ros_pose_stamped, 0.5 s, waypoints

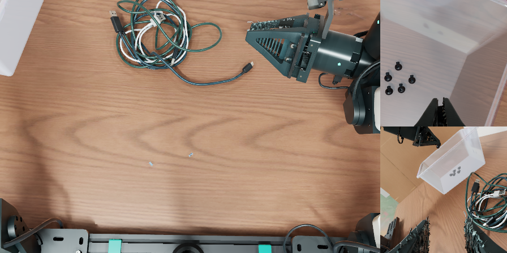R 303 -89 175, 32 95 -4, 76 -28 -58, 29. L 435 344 198, 54 8 -84, 20 -98 4, 6. Camera -8 -9 685, 32 2 -95, 3 -100 -1
right_pose: {position: {x: 0.3033, y: -0.0891, z: 0.1749}, orientation: {x: -0.687, y: -0.221, z: -0.412, w: 0.557}}
right_gripper: {position: 0.0292}
left_pose: {position: {x: 0.4347, y: 0.3438, z: 0.1982}, orientation: {x: -0.954, y: -0.102, z: -0.282, w: 0.009}}
left_gripper: {position: 0.0058}

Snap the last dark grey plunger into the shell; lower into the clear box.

right_pose: {position: {x: 0.3033, y: -0.0891, z: 0.1749}, orientation: {x: -0.688, y: -0.219, z: -0.411, w: 0.556}}
right_gripper: {position: 0.0296}
left_pose: {position: {x: 0.4725, y: 0.4249, z: 0.1182}, orientation: {x: -0.967, y: -0.168, z: -0.191, w: 0.032}}
left_gripper: {position: 0.0000}
